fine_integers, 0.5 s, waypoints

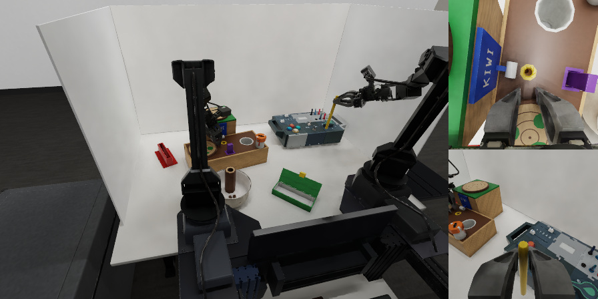R 344 -325 286, 70 59 -40, 65 -76 0, 11. L 408 183 109, 10 -34 -94, -96 -29 0, 23. Camera -402 323 664, 79 -17 -59, -21 -98 0
34359,-32505,28644,-22126,-8093,-14397,1091,40760,18307,10911,23299,-17215,4266,2289

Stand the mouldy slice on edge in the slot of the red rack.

34360,-32521,28632,-22129,-8086,-14396,0,40226,18421,10508,23170,-17314,4091,2220
